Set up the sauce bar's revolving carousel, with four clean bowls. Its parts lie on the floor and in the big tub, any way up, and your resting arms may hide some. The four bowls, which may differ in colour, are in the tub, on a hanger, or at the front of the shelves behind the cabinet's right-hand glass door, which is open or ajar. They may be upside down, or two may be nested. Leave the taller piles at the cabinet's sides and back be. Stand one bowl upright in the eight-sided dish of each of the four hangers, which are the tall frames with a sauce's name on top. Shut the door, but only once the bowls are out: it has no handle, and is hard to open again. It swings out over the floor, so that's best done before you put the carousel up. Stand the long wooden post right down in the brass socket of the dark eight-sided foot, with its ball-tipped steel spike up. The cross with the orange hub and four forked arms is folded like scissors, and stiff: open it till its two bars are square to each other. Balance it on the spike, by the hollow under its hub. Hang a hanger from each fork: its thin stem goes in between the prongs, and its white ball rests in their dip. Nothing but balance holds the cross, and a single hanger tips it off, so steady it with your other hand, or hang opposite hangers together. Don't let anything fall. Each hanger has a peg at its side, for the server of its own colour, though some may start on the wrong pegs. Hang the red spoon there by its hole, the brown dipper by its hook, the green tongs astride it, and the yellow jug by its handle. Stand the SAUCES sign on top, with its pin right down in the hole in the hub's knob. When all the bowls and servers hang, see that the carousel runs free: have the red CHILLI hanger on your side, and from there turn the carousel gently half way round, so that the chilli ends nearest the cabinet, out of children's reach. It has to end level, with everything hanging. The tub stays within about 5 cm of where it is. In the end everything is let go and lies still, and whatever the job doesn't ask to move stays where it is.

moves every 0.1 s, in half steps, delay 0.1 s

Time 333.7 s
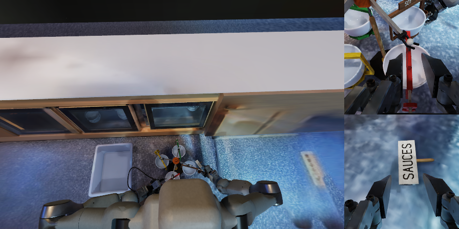C560 R566875332461570560585501553041e634742267 L493810293570557544554500416023e373711240

R497510510
R496510511
R498508508
R500502504
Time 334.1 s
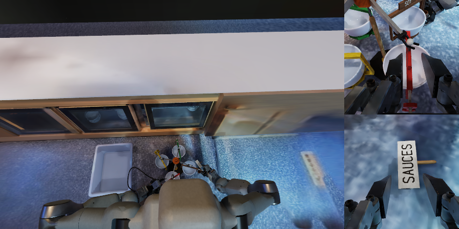C560 R565877334461570560585501553041e633744268 L493810293570557544554500416023e373711240

hold
hold
hold
R500500500500500500460
R500500500500500500460
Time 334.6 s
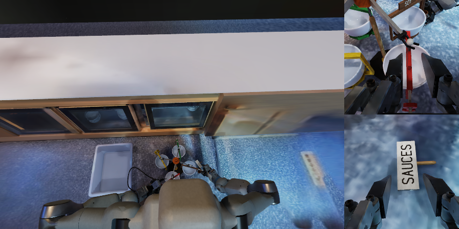C560 R565877334462570560585500553034e632744268 L493810293570557544554500416023e373711240

R500500500500500500472
R500500500500500500476
R500500500500500500476
R500500500500500500476
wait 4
R500482500
R500462500
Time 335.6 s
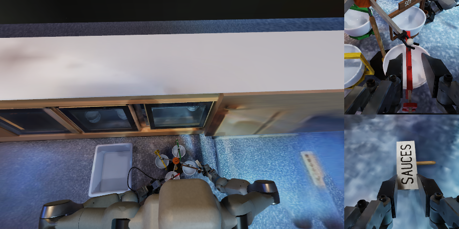C560 R565876334462570560585501553024e633743268 L493810293570557544554500416023e373711240

R501442503499500506490
R496432502497498510490
R499424502492496518490
R495420501488494528490
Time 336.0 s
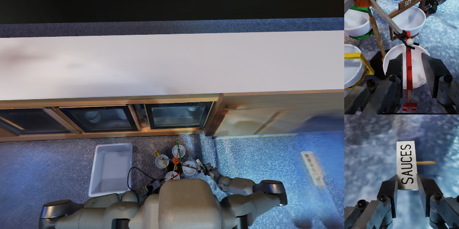C560 R565865333457569558584507554024e638735266 L493810293570557544554500416023e373711240

R501414505487494530490
R501410505486494531490
R503402506485494533490
R506398506484494535490
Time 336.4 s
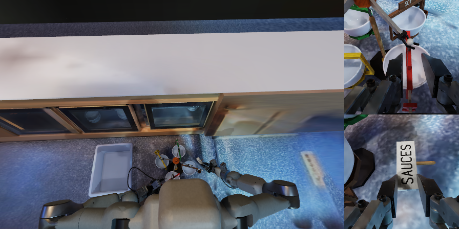C560 R564848333439563548577532556024e644724263 L493810293570557544554500416023e373711240

R505388507481492540490
R506384506480492542490
R510378511482492543490e511474481
R510376506478492545490e506484485
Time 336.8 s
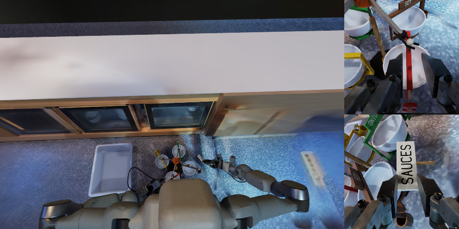C560 R563824333419547535558562553024e648715260 L493810293570557544554500416023e373711240

R508384507478494542490
R503392502480494539490
R483408502482496536490
R467428497480496530490
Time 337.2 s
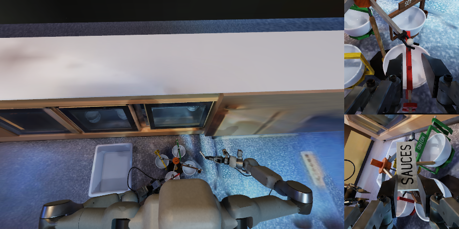C560 R562800333406524524532584543024e648713259 L493810293570557544554500416023e373711240

R436450486479498525490
R416460481479500520490
R390472470475500520490
R374480466471500518490
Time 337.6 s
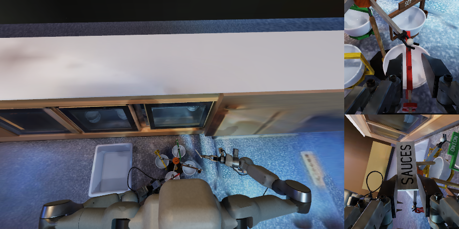C560 R550789331403511522517594529024e648714260 L493810293570557544554500416023e373711240

R366484459469500517490
R371482459472500516490
R389486463476500514490e484546504
R409488470480500511490e483544502
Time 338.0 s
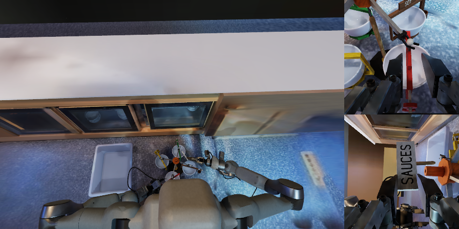C560 R524786326403504522507599509024e645721263 L493810293570557544554500416023e373711240

R438490480486500508490
R455492483492500507490
R477498491
R491500495
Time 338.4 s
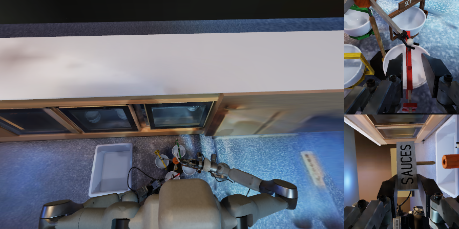C560 R512784323403501522501600500024e643727264 L493810293570557544554500416023e373711240

R501504498
R499504497
R499504497
R499504497
R499504497
R499504497
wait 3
R499504502501504498490
R498508503504508498490
R497510501
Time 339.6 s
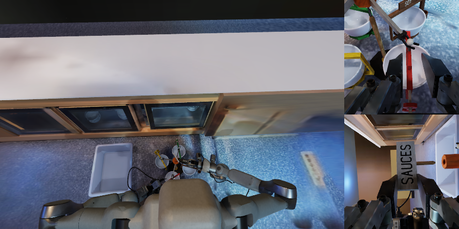C560 R512784323403501524502600500024e643728264 L493810293570557544554500416023e373711240

R498514496
R500510500
R502504501
hold
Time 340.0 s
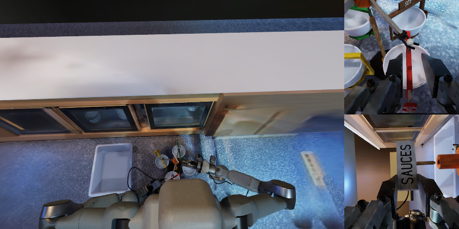C560 R511786322403502526502600501024e642729263 L493810293570557544554500416023e373711240

hold
R502502501
R502504501
R502506501
R502508501
R502508501
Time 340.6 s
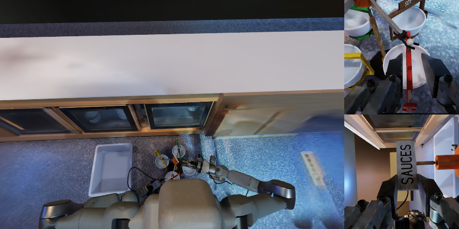C560 R511787323403502526502600501024e642729264 L493810293570557544554500416023e373711240

R501508498
R501508498
R501508498
R500508500
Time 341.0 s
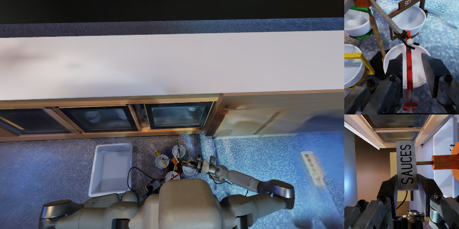C560 R511788323403501526502600501024e642730264 L493810293570557544554500416023e373711240

R500508500
R500510500
R501514498
R503514499
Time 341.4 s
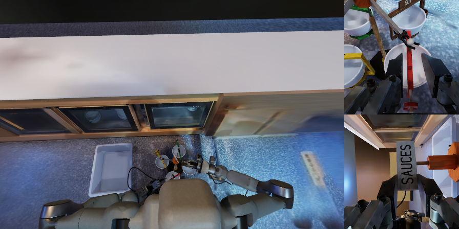C560 R511790323403501526502600501024e641731264 L493810293570557544554500416023e373711240

R502512501
R500508500
R501508498
R501508498
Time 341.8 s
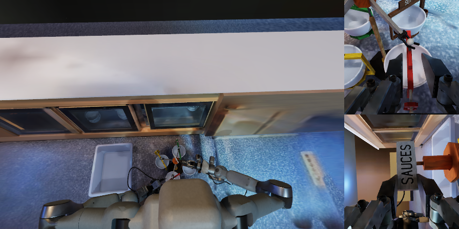C560 R511791323403501526502600502024e641732264 L493810293570557544554500416023e373711240

R501508498
R501508498
R503508499
R503508499
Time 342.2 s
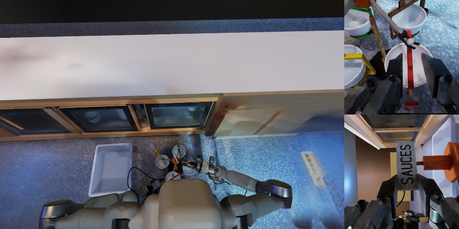C560 R511791323403501526501600502024e641732264 L493810293570557544554500416023e373711240

R500500500
hold
hold
hold
hold
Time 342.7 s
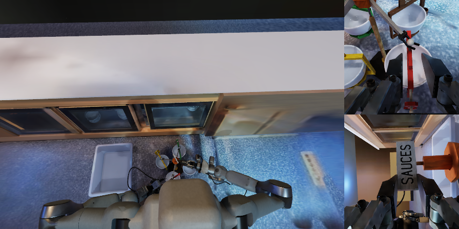C560 R511791323403501526502600501024e641732264 L493810293570557544554500416023e373711240

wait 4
R500500500502500501514 L500500500500500500477
R500500500502500501514 L500500500500500500477
R502500501499500502512 L500500500500500500486
R498496499
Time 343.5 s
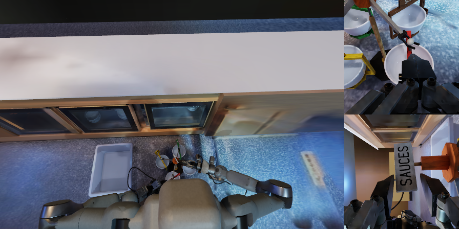C560 R512792323403502526502600502035e641732264 L493810293570557544554500416000e373710240

R496496500
R496496500
R497496501
R498496499
R497494498
R513494494 L501484510499504502500
R529494489 L501470522499508502500
R552496486 L505440547502512504500
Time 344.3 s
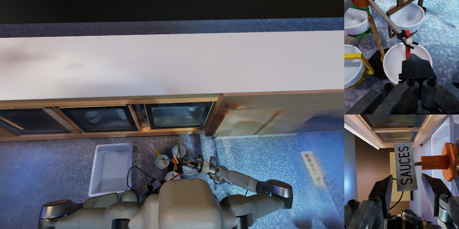C560 R513792323403501526502600501037e642731264 L493809294570558542552499415000e372709240

R565496484501500498500 L505424559501516505500
R575486495505500491500 L509398579504520505500
R580474503505500487500 L509388591506524506500
R579456511510500483500 L517396605508528507500
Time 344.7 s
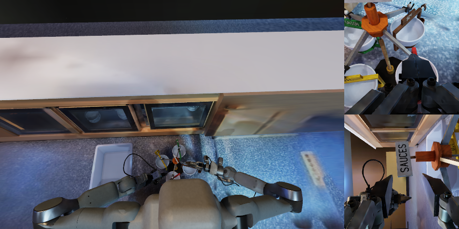C560 R528791320404506526507600502037e646721259 L494794304573561531540499408000e372705242

R577448515511500481500 L524412614507532508500
R565448512510500483500 L532440628506534510500
R553454508509500484500 L537460640507534511500e555608639
R545456503508500486500 L542480638505534512500e575588657
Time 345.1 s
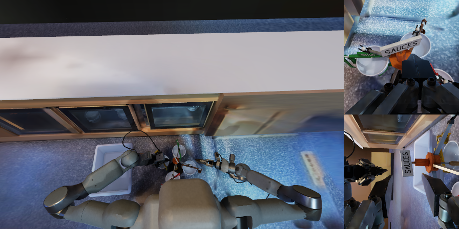C560 R544783323405518527521597508037e651704253 L500780323574566512515502401000e377716257

R545458503508500486500 L543488636501534510500
R546456501506500485500 L538504617501532510500
R546454501506500485500 L532516600501528510500
R543454497507500483500 L525536564498526511500
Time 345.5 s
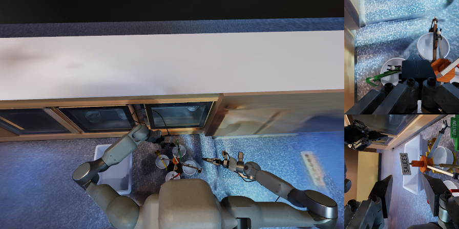C560 R554776323408528528532594512037e651690246 L510778346570572494488504401000e393727287

R542456495507500483500 L521550543498526511500
R531460495507500488500 L515576506498524511500
R523468497505500491500 L513590486499524509500
R508480498e493470496 L509592468498522508500
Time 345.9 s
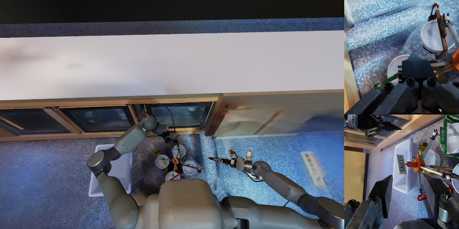C560 R563769322412537530543589515037e650678239 L514789351562576481468503405000e405728301

R500490500e497484505 L509588466498518508500
R492496498 L506566474499514506500
R494494499 L505548480498510503500e517498515
R496494500 L502524492e509492512
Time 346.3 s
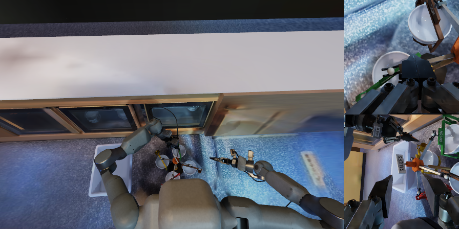C560 R564768322413539530544588515037e649675238 L516804346556578473456501410000e411731303

R496494500 L498510499
R496494500
R496494500
R496494500
R496494500
R496496500
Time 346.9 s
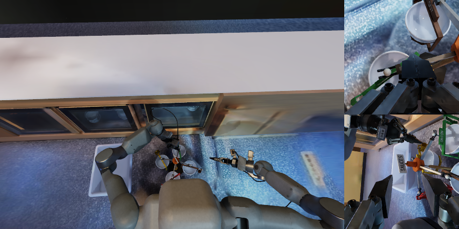C560 R564768322413538530544588515037e649675238 L516806345555579473455500411000e411730304

R497498501
hold
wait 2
L512520491
L527538481
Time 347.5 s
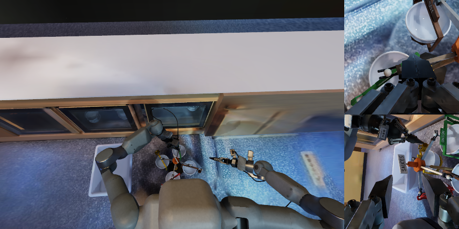C560 R564767322413538530544589516037e649675238 L516806345555579473455500411000e411730304

L530548473
L524544479
L516538488
L512532491
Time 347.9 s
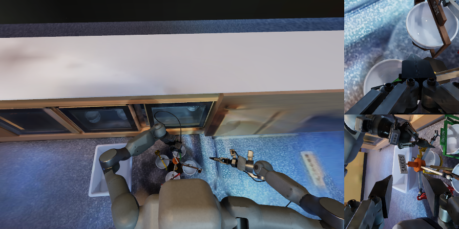C560 R564767322412538530544589516037e649675238 L522814342555579473455501411000e415734304

L502520497
L495508501
L488504505
L484502507
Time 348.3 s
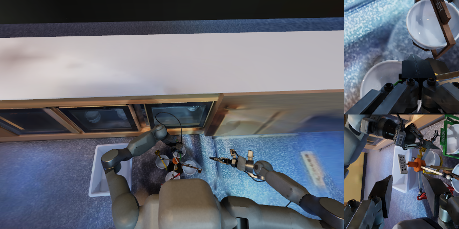C560 R564767322412538530544589516037e649675238 L523817342555579473455500411000e416736304

L483502509e495488504
L485500510e495486504
L482502508
L480502507
